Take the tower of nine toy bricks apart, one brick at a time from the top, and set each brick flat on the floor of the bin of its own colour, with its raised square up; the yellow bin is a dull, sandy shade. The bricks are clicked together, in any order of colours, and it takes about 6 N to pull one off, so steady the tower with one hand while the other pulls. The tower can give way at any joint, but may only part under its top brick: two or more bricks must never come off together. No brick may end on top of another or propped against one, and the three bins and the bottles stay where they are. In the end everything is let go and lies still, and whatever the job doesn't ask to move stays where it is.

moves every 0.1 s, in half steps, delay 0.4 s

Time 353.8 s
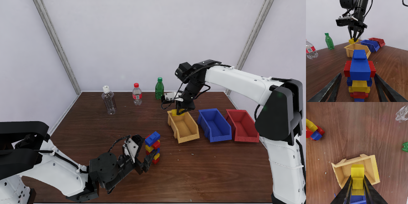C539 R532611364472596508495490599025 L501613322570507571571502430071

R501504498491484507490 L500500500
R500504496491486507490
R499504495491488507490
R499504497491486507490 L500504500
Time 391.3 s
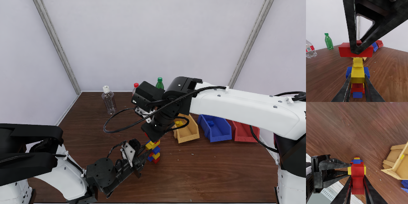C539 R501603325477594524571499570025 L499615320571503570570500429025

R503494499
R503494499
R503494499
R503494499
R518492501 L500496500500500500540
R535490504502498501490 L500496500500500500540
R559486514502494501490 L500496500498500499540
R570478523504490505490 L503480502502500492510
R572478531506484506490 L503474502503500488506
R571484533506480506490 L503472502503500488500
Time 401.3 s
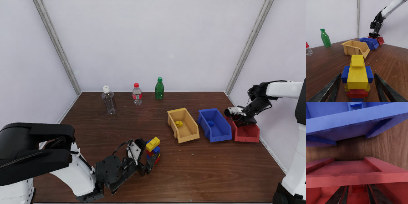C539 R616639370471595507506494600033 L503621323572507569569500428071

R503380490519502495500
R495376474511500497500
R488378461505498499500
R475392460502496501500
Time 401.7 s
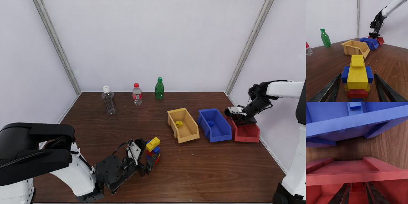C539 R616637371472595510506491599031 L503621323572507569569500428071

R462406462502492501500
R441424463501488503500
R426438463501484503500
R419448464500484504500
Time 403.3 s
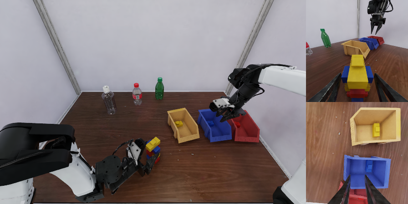C539 R578611353466594499477493597031 L503621323572507569569500428071

R416462469498488508500
R416460473497488510500
R413466474497486510500
R414474472493486508500
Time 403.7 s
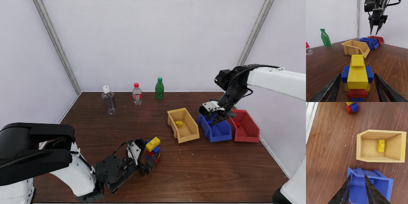C539 R564610347464593491467496594031 L503621323572507569569500428071

R412480471491486507500
R412478471491486507500
R414476472491488507500
R414476472491488507500
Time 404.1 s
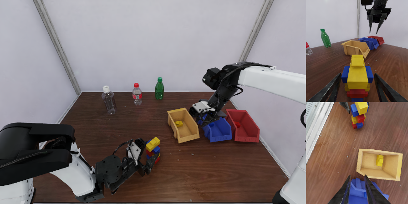C539 R550606341462592487458496591031 L503621323572507569569500428071

R414476472491488507500
R413478470491486507500
R413478470491486507500
R414480468490486506500
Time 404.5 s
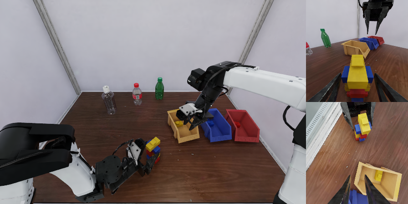C539 R536605336462590480449498586031 L503621323572507569569500428071

R418480470490486506500
R446484477491492504500
R457488479494494503500
R463488480494496503500
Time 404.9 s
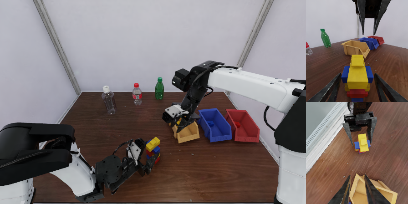C539 R522604332462588473441499581031 L503621323572507569569500428071

R467486490
R465492489495496504500
R471496490495496501500
R478494494
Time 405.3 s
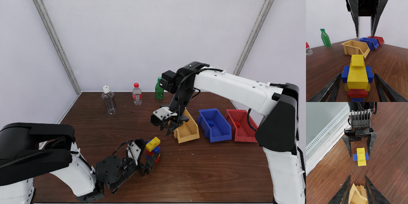C539 R513603328463587468436501576031 L503621323572507569569500428071

R477496491
R480496491498498503500
R482494494
R481496496
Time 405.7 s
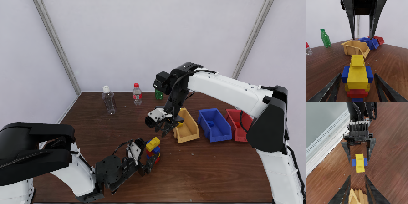C539 R508604326463586466433501574031 L503621323572507569569500428071

R480498498
R478498498500500504500
R475500499
R476500502
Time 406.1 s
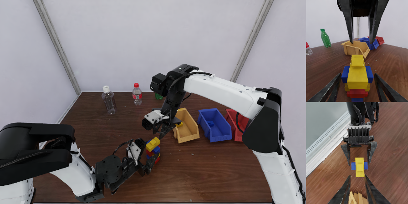C539 R506605324464586464432502573031 L503621323572507569569500428071

R479494504
R483490506500500507500
R484486507500500507500
R487486506500500507500
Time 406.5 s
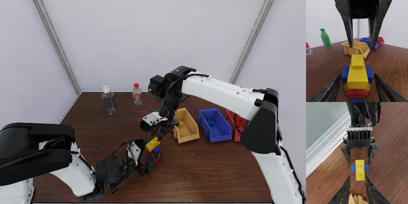C539 R504606323465586463431503573031 L503621323572507569569500428071

R490490506
R494490503
R495490504
R496494502
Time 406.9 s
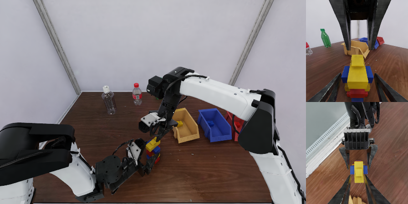C539 R503607323465586463431503572031 L503621323572507569569500428071

hold
hold
hold
hold
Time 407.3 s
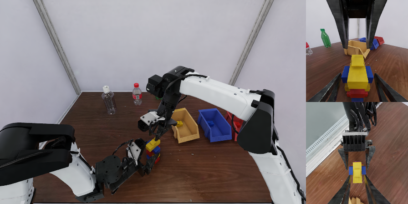C539 R502605324463585463431501572031 L503621323572507569569500428071

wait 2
R501512498501500498510 L500500500500500500460
R499524497501500498510 L500500500500500500460
R498536496501498498506 L500500500500500500460
R498540496 L500500500500500500460
R497528498 L500500500500500500460
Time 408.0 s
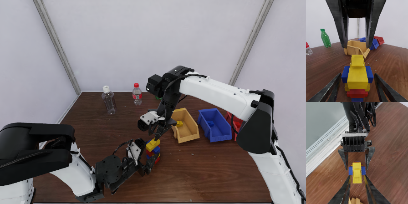C539 R502605324463585463431502572033 L503621323572507569569500428064

R494522499505498503500
R494516499506498506500
R495512497506498506500
R496510495507498504500
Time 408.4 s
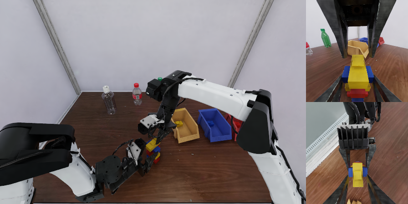C539 R502610323465585461431504572040 L503621323572507569569500428057

R494502494506498506500
R494498494508498507500
R496494495506498506500
R498490496507500504500
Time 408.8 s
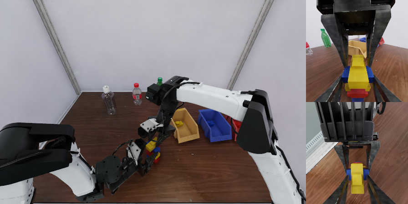C539 R502615323465585461431505572040 L503621323572507569569500428057

R498490496507500504500
R500490496507498504500
R500490496505500503500
R500490496505498503500
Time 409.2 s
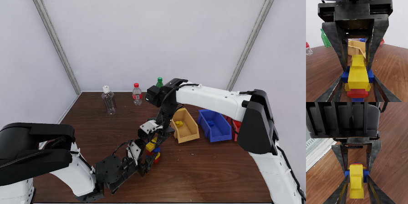C539 R501617323464585461431504572040 L503621323572507569569500428057

R500490496
R500490496
R501490498
R503490502
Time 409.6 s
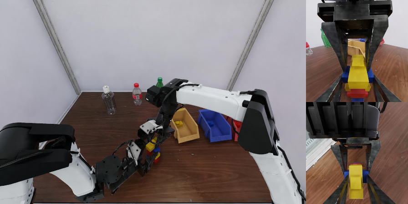C539 R501617323463585461431503572040 L503621323572507569569500428057

R504492505
R504496505
R502500504
R502504504
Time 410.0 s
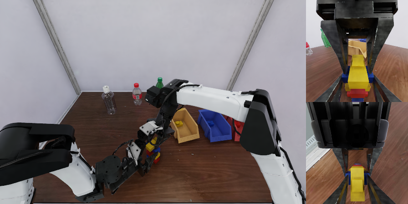C539 R501617322463585461430502571040 L503621323572507569569500428057

R502504504
R501504503
hold
R500502500500502500460
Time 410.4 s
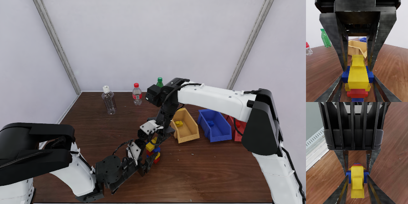C539 R501615322463585463430501571040 L503621323572507569569500428057

R500502500500502500460
R500502500500500500476
R500500500499500497476
R500492500499500497476
R500486500
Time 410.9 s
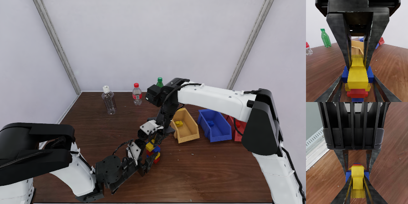C539 R501615322463585463430501571025 L503621323572507569569500428057

R501474503
R498464503
R497454501 L500504500
R497450501 L500514500497500505490
R498460499 L500524500497500510490
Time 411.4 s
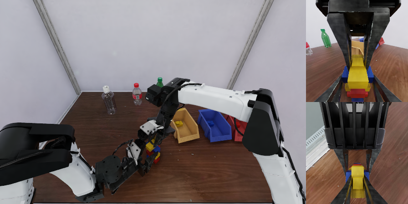C539 R501615322463585463430500571025 L503620323572507569569500428057

R499470497 L500532500496500511490
R502490497 L500516500
R503500495494502499490
hold
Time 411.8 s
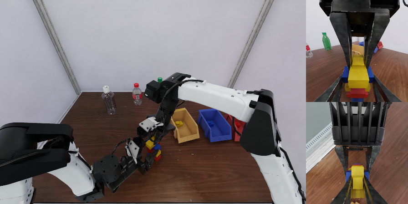C539 R501610322464586464430500571025 L503618323572503569569498428057

hold
hold
hold
hold
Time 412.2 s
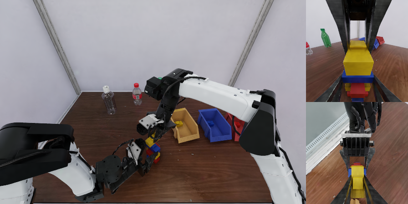C539 R501607322464586464430500571025 L503621323572508569569500428057

hold
R512500514497502501490 L500498500500500500515
R525498529500504500490 L500498500500500500515
R543500546502510497490 L500498500500500500515
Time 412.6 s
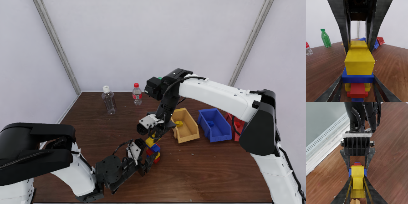C539 R501607322464586464430501571025 L503621323572507569569500428057

R551502556505512496490 L500494500
R559504558506514494490 L502490501
R565506559508516491490 L502488501
R568504561511518490490 L499494497501500498500
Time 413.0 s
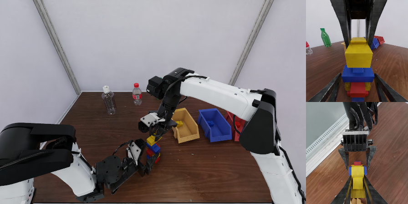C539 R503607324463585463432502574025 L503622323572508569569500428071

R569500564515520490490 L496498495498500499500
R571498565516522489490 L492504493
R567498567518524490490 L490508489497498501500
R567500572519526488490 L488510488
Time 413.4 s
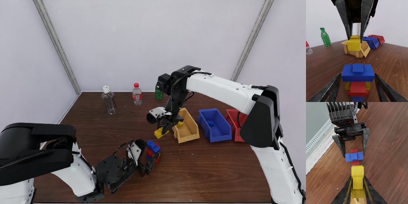C539 R511609334462586466441506581025 L503622323572509569569500428071

R565506571517526487490 L489510491497498501500
R560504568517526487490 L490510489
R541500548515516490490 L492506490
R532502535515512490490 L493508489496500500500
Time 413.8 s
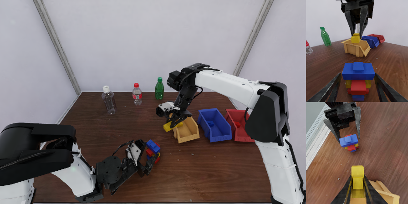C539 R521610344462588472452507587025 L502623323572510569570501428071

R528502528514510492490 L491508488
R528502528512508491490 L493506489
R530498532513510494490 L495504488
R527496532513508494490 L496500491
